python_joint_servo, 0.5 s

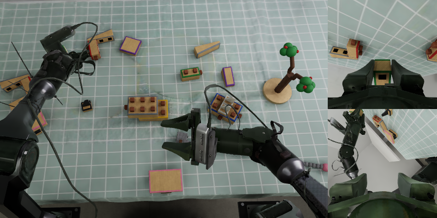R joints 22 72 -30 -80 -57 6, 195 -25 219, 20 96 -22, -68 -3 -73, 55. L joints -11 108 -79 27 38 -57, 474 276 103, 52 21 -83, -47 88 -8, 31. Camera 3 -12 856, 38 -1 -93, -3 -100 0
right.servo_j([0.378, 1.252, -0.531, -1.392, -0.993, 0.100])
right.gripper.move(0.055)
left.servo_j([-0.190, 1.886, -1.377, 0.463, 0.670, -1.001])
left.gripper.move(0.031)

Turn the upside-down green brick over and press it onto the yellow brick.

right.servo_j([0.383, 1.251, -0.544, -1.388, -0.977, 0.096])
left.servo_j([-0.180, 1.776, -1.232, 0.669, 0.342, -0.854])
left.gripper.move(0.000)
